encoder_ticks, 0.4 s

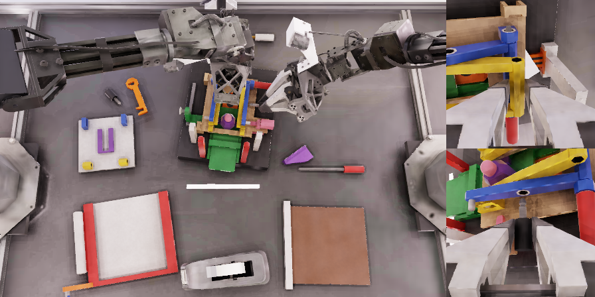R joints -43 12 42 92 45 -98, 156 -91 65, -22 80 -56, 85 -12 -51, 13. L joints 20 33 -16 12 68 -156, 213 -16 83, 21 -4 -98, 97 -14 22, 12. Camera -161 14 798, 30 -2 -96, -1 -100 1
1555,2187,2530,3095,2556,935,13,2275,2418,1864,2188,2818,272,12

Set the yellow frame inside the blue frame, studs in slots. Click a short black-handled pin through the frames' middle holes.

1564,2178,2514,3108,2552,941,0,2269,2412,1875,2189,2816,267,0
